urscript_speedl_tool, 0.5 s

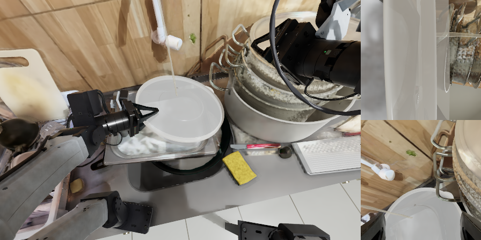R 166 234 299, -36 44 82, 77 64 -1, 69. L -120 413 280, 81 35 48, 30 -94 17, 12. Camera 716, -7 86 51, 100 9 0

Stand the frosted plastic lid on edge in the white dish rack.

speedl(in_tool([0.000, 0.000, 0.000, 0.00, 0.00, 0.00]), a=5) # right
rq_move(72) # right
speedl(in_tool([-0.001, -0.002, 0.002, 0.00, 0.00, 0.00]), a=5) # left
rq_move(255) # left
